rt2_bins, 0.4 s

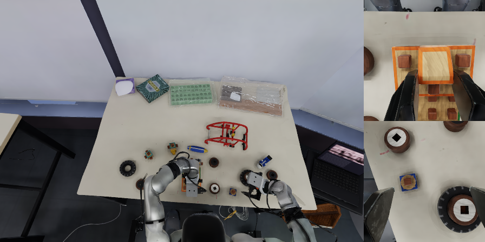R 246 -226 111, 26 55 -79, 92 -39 3, 80. L 236 24 71, -26 -1 -97, -1 100 -1, 30. Camera 71 60 1021, 48 2 -88, 4 -100 0

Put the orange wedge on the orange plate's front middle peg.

0 128 128 128 128 128 128 0 130 128 127 127 142 127 200
